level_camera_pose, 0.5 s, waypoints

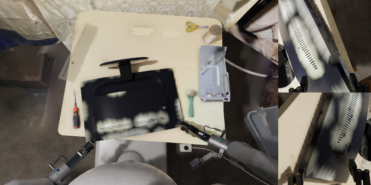R 213 876 23, -73 53 43, -41 -84 35, 70. L -201 875 -59, 58 53 62, -29 85 -45, 70. Camera 938, 1 98 20, 100 -1 0
R553719256427553543459416535070 L450719235558553562471585455070

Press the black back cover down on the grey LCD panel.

L446710241557554562469584455070
